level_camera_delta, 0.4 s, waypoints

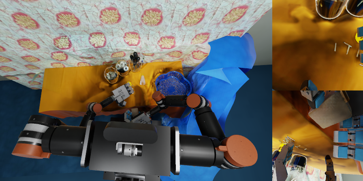R -2 1227 195, -28 55 79, 96 11 26, 41, tips -98 -59 140, -111 -128 142, -71 -124 130, -45 -140 127. L -124 1186 317, -45 89 10, 39 10 91, 118, tips -103 43 146, -143 183 138, -112 197 138, -80 209 137. Camera 1238, 0 95 31, 100 0 0

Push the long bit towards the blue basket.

R500500500500500500498t500500500i500500500m500499500r500500500 L500504499500500500501t500500500i500499500m500499500
